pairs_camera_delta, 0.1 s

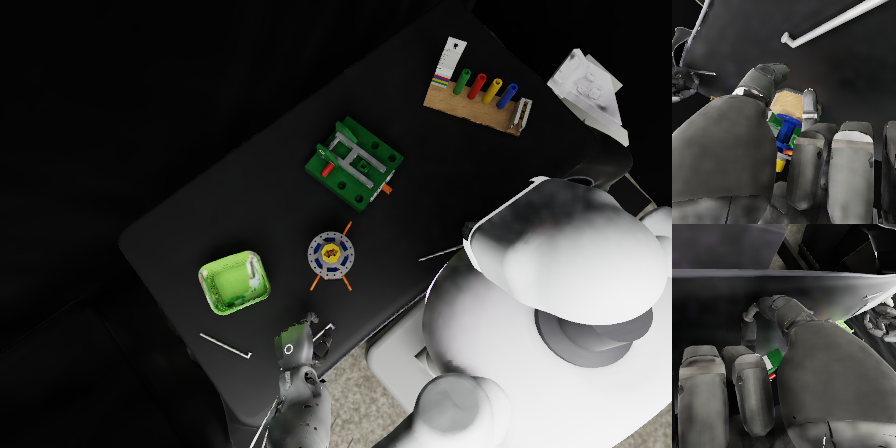R 349 46 1210, -47 33 82, 33 93 -19, 13, tips -40 -85 192, -38 -105 193, -22 -78 94, -2 -80 88, 17 -86 79. L -38 252 1131, 32 -9 95, -66 -73 15, 25, tips -51 79 190, -50 113 190, -27 82 91, -7 83 86, 12 89 76. Camera 1208, -1 -20 -98

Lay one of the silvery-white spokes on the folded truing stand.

R: position x=-1 y=+0 z=-4 rotation rx=-0.1 ry=-0.2 rz=-0.1 grip=-13 index index_x=+0 index_y=+0 index_z=+0 | L: position x=+0 y=+0 z=+0 grip=+3 thumb thumb_x=+0 thumb_y=+0 thumb_z=+0
